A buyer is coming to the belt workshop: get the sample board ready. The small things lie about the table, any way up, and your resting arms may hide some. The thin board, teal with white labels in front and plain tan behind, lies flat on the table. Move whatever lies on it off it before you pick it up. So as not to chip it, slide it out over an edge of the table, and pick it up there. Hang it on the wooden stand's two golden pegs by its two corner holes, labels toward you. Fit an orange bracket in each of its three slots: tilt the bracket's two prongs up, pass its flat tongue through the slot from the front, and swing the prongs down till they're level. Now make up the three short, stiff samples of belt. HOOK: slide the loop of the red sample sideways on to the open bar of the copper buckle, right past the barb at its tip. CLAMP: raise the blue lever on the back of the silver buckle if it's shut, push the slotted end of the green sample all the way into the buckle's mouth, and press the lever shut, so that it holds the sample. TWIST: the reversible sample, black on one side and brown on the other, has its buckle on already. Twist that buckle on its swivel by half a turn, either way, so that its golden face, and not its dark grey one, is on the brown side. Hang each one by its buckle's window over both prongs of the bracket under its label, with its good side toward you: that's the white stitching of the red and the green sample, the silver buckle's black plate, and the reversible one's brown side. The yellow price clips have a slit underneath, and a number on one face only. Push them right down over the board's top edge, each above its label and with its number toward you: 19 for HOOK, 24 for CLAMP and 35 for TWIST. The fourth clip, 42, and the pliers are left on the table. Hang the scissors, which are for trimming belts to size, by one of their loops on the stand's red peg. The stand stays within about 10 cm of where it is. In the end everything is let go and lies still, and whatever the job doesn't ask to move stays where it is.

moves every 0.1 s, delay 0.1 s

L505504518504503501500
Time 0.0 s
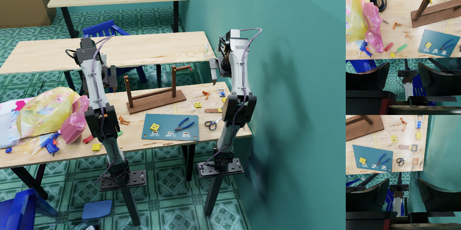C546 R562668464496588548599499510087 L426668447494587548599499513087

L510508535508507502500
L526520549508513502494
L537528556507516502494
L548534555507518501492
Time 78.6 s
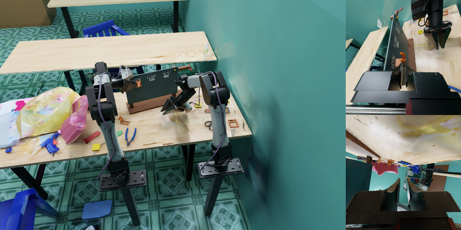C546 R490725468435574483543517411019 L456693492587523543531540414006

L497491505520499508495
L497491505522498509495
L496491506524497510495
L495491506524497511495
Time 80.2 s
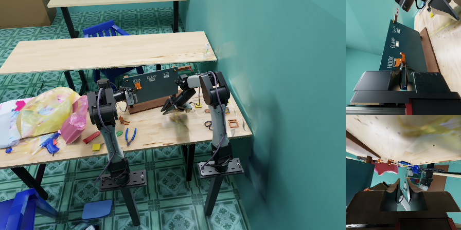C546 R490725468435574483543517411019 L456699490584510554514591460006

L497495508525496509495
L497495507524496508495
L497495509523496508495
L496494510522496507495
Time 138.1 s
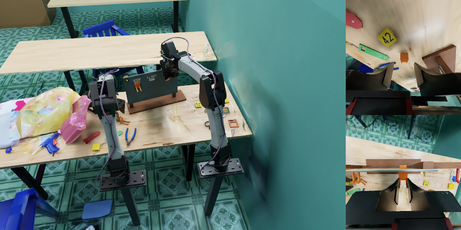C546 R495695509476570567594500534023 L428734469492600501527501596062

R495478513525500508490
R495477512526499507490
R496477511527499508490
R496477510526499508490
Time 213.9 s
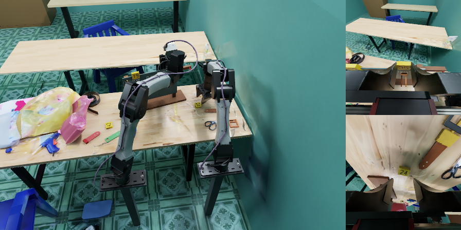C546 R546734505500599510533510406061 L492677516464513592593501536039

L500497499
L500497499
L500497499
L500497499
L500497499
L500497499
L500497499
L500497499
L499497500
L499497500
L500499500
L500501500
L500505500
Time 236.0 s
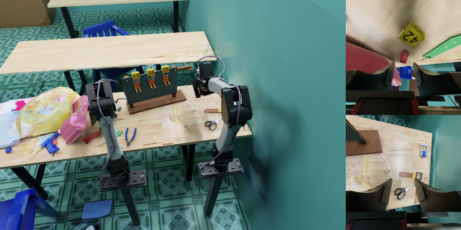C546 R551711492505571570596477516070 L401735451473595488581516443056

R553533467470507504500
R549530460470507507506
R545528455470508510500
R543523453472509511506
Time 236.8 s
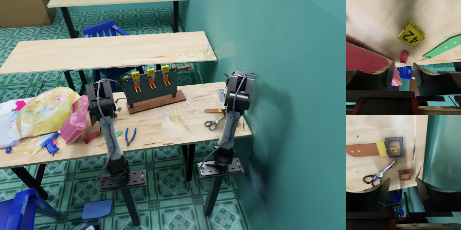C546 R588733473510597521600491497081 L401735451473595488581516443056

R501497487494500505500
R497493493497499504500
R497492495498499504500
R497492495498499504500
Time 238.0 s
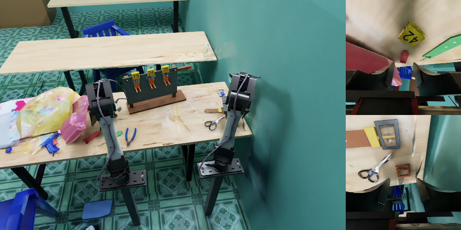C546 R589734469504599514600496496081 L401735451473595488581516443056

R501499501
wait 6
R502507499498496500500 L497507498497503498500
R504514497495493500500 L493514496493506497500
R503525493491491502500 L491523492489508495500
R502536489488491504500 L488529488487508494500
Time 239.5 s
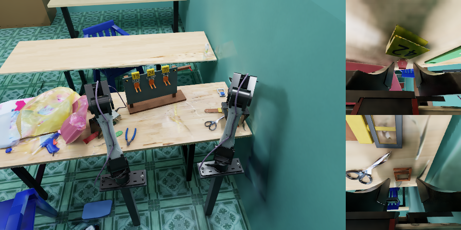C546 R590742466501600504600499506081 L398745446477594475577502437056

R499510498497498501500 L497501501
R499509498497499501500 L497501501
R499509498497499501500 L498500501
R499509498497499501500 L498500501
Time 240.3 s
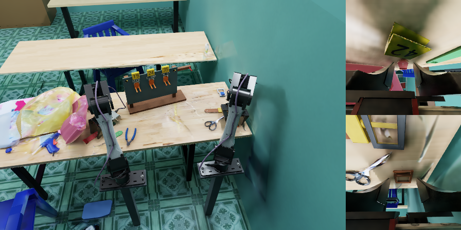C546 R590745465500600500600500508081 L397745446478594474576500435057

hold
R500501501500500499460 L500500501500500500461
R500501501500500499460 L500500501500500500461
R500501500500500500471 L500500501500500500476
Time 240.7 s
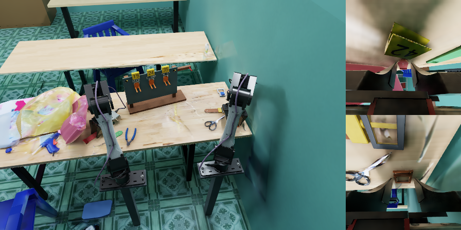C546 R590745465500600500600500508058 L397745446478594474576500435035

R500501500500501500488 L500500501500500500489
R500501500500500500488 L500500501500500500489
R500501500500500500488 L500500500500500500489
hold
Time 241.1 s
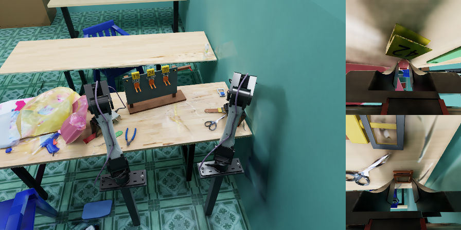C546 R590745465500600500600500508049 L397745447478594474576500435029

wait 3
R498486496 L511486500500498500490
R496470492498500501490 L521471501501496501490
R498460496500500500490 L528464505501497501490
R500451500502500499490 L533460507501499501490
R497458497502503499490 L530461506502500501490
R494467491500507500490 L524464504
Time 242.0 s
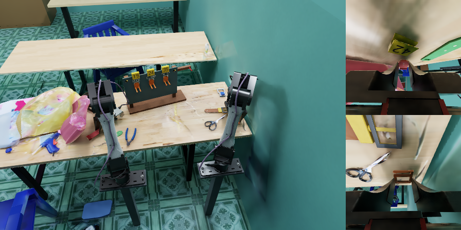C546 R591739467501600501600499508049 L403741451477594475576501435029

R476472490498514501490 L518472498503495501490
R461472494497521501490 L514478494503491500490
R441463502498525500490 L520482480504479499490
R429456507500529500490 L527482470505468498490
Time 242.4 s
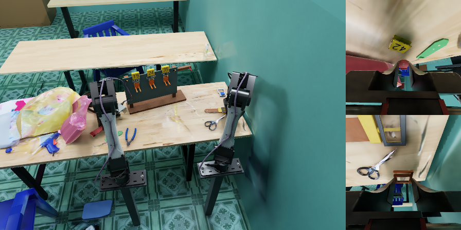C546 R584736467500600499600500497049 L407737452478595476579502438029

R424452504501531499490 L536478458508453498490
R425452498502534499490 L543475449508443497490
R429457493502537500490 L550473449507436496490
R433462492502540501490 L553473451506433495490
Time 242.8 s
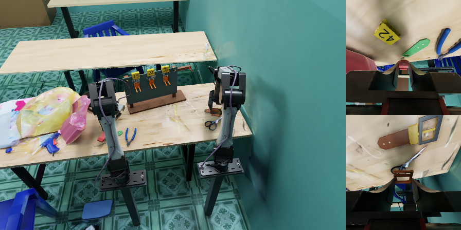C546 R560727472500600501597500475050 L417734443489597478597505474029

R434474497504545502490 L556476456503433495490
R432483504506549504490 L557479459499433494490
R437510502504552503490 L553482468496436493490
R443534502503553503490 L549484474494438492490
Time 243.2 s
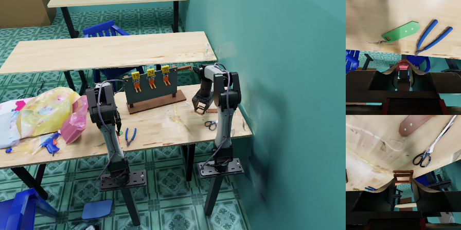C546 R538725472499600503582502442050 L431729432506598482594501535029

R464541494500544502490 L544486482493443492490
R480538493499535500490 L541487486493446492490
R492521498501523500490 L540489496495451493490
R496509501502514500490 L539491505498454493490
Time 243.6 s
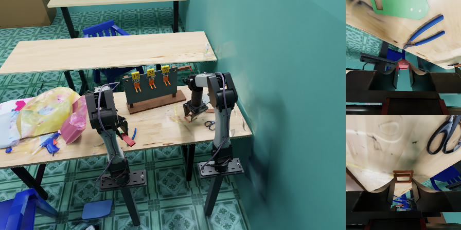C546 R527737468500600501554501416049 L442727428520597485563499578029

R497501502502508500490 L536495517500460494490
R498499500502505500490 L535499526502464494490
R498500498501503499490 L530504544503474495490
R499501498 L525508558503481496490
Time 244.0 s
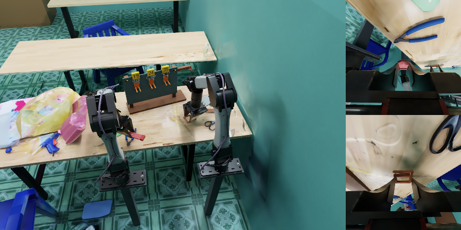C546 R526738470499600503547503412049 L451727432528596492530499595029

R499504497 L524516566502489496490
R500508497 L525522569503494497490
R501511496 L523520554504497497490
R501512495 L518517541504499497490
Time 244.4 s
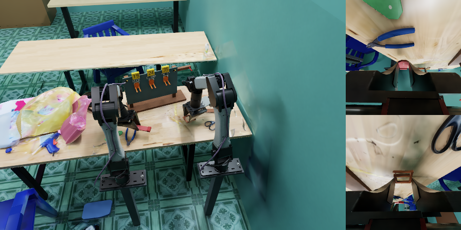C546 R525739470499600504546504411049 L457734450531595493521500598029

R501510494 L512507525504498498490
R501509494499500499490 L509500516504498498490
R501507494 L508496510504499498490
R501506495498500499490 L508497508503499498490
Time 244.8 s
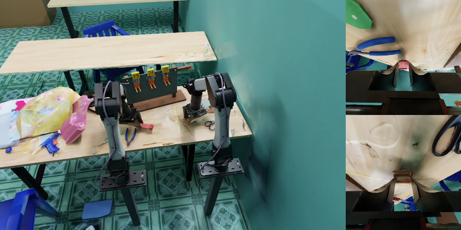C546 R526742469499600503546503411049 L458739457531595495521498598029

R501505495 L508503503502500498490
R501504494 L508508498500500498490
R501502495 L508511497
R501502495498500499490 L509513495
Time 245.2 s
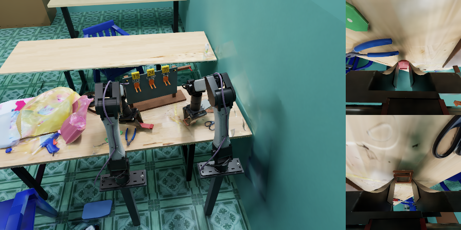C546 R526744469499600502546502411049 L458740458531595496520497598029

R501501495 L509511495498500498490
R501501495 L508508495
R501500495 L508506495498499498490
R501500495 L509505494498499498490
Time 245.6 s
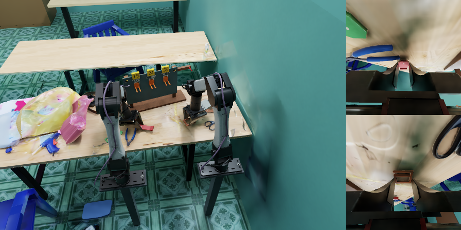C546 R526744469499600502546502411049 L458743458531595495520498598029

R501500495 L509505494497500498490
R501500496 L509505494497500498490
R502500496 L508503495498500498490
R502499496 L508501495
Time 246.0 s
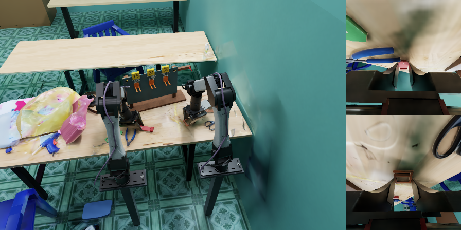C546 R526744469500600502546502411049 L458744457532595494520500598029

R502499497 L508500496
R501499498 L508500496
R501499498 L508500496
L507500496
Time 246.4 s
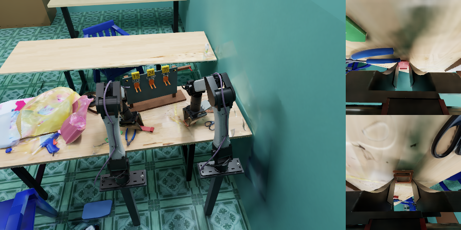C546 R526744468500600501546501411049 L459745457532595493521500598029

L505499498
L502498500
L501498501
L500498501
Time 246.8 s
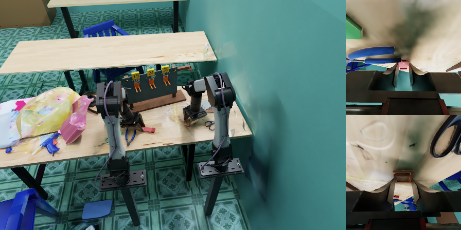C546 R526744468500600500546500411049 L460745456533594492520501598029

hold
L500498500
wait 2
L500498501
L500498501
L500498501
R500499501501500500514 L499498501500500501514
R500499501501500500507 L499498500500500501507
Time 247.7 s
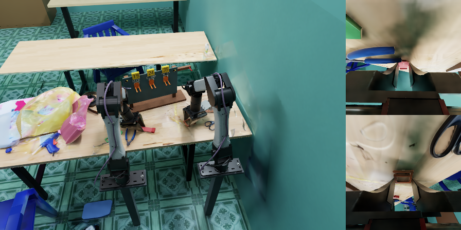C546 R526744468500600500546500411050 L460745456533594492520501598030

R502499495498500499517 L499498498499500501517
R504498489495500498509 L499497496498500501510
R506479489496500498508 L498488490496500501508
R508459492497501499500 L497479483494499500500
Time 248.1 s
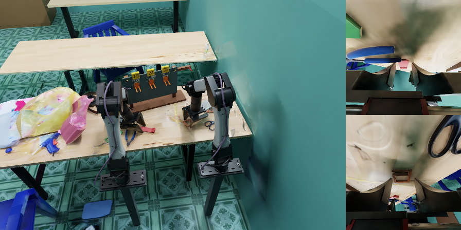C546 R527744466501600498546497411068 L460745456533594493520501598048

R505452504502501501500 L496467486496499501500
R502453515506501502500 L495460492499499501500
R501471512505500501500 L494465496
R503486506 L493472498500499501500
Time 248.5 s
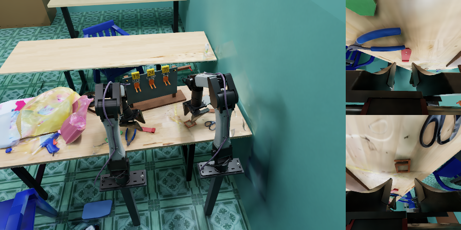C546 R527733466501600499546499411068 L461736454533594494520499598048

R504492503 L492485494498501501500
R503492505 L492493491498504502500
R503492506 L494498479500518505500
R502493507 L497500468503531509500
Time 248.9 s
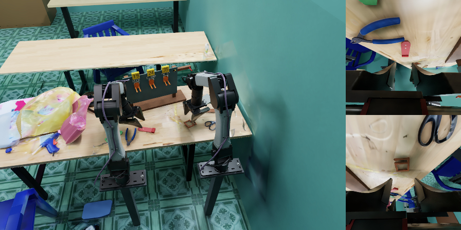C546 R527732466502600498546498411068 L461731454533594495522498598048

R502494506 L501497454506545511500
R501496503 L506495444508555513500
R501498501 L501494443509561512500
R500499501 L494495445509563512500
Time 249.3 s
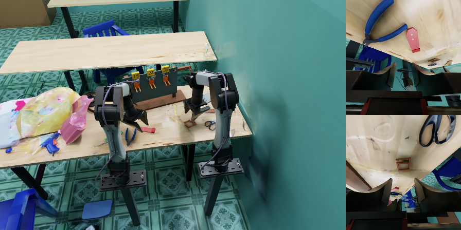C546 R527731467501600500545499411068 L465729443524597493560491580048

L486498455508564513500
L482500463508564514500
L481501478508564514500
L480502488509565514500
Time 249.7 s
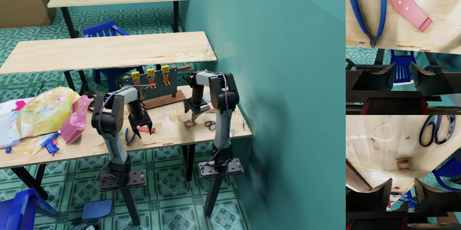C546 R528730467501600500546500411068 L467727430512599495595490528048

L483504506510565515500
L486505519513566515500
L489505536513566515507
L491505549514566516507
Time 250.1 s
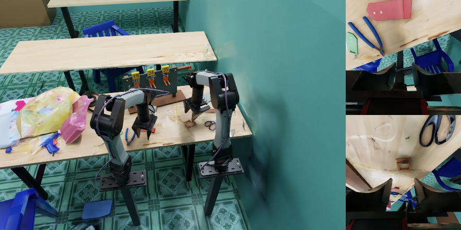C546 R528730467501600500546500411068 L467727429501600501594499465049

L494506559511566518508
L498506566510565519505
L506507567509562519507
L511508565507559518500
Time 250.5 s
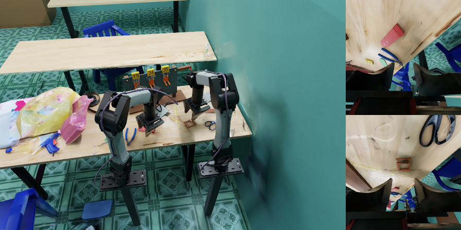C546 R528730467501600500546500411068 L467729441494599511555513417059

L512511550504546515500
L509513537502534512500
L503510524502521509500
L500505519502512507500
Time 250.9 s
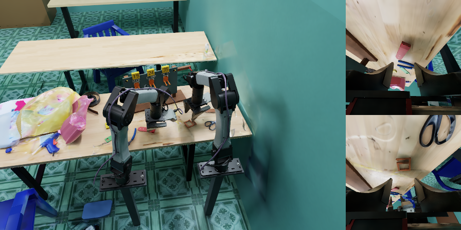C546 R528730467501600500546500411068 L471733452490598515514517402063

L499502517503507506500
L498502515503504505500
L498503514503503505500
L498503513503502505500
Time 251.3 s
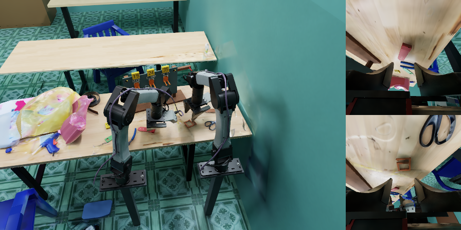C546 R528730467501600500546500411068 L471733453490598516507517402063

L498503511502502504500
L498501507502501503500
L499499504
hold
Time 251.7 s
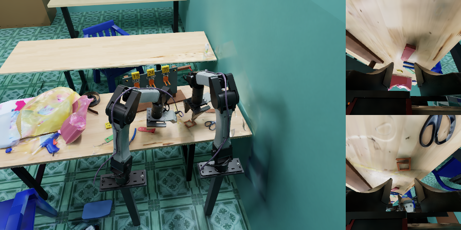C546 R528730467501600500546500411068 L470734456487597518504519402063

hold
hold
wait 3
L493508499496506502500
L486515500492511505500
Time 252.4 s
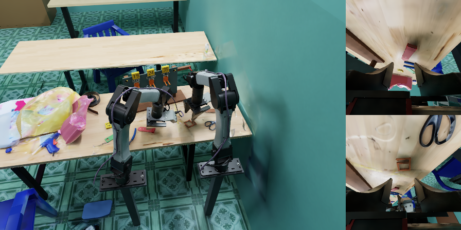C546 R528730467501600500546500411068 L470734457486597519503519402063

L485525498488516507500
L486532495486518508500
L489529494487515507500
L490523493489511505500
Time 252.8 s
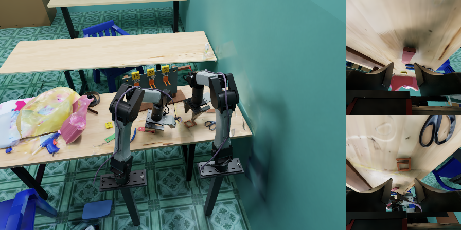C546 R528730467501600500546500411068 L468741457482598511488509401063

L491514493493506503500
L492507494495503502500
L492504494497501501500
L492504494497500501500
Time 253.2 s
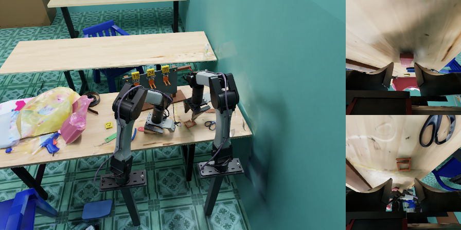C546 R528730467501600500546500411068 L468744456480598508480503402063

L492504494497499501500
L492504493497499501500
L492504493497499501500
L494504494
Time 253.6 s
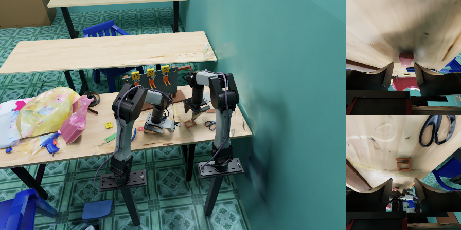C546 R528730467501600500546500411068 L467744456479598507479503402063

L497502496
L499501498
L500500498
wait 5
L500500499499500500460
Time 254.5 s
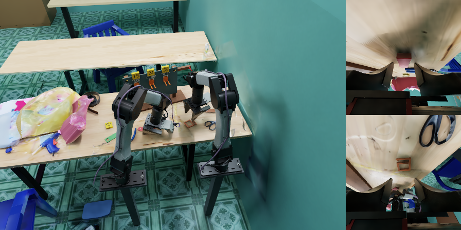C546 R528730467501600500546500411068 L466745455479598506480501402063

L499500499499500500460
L499500499499500500470
L499500499499500500489
L500500499500500500489
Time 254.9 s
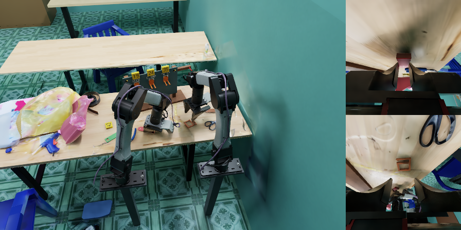C546 R528730467501600500546500411068 L466745455479598506480501402029

L500500499500500500489
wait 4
L498482494498500501490
L495464490496500502490
L498454495499500501490
L504447506504500498490
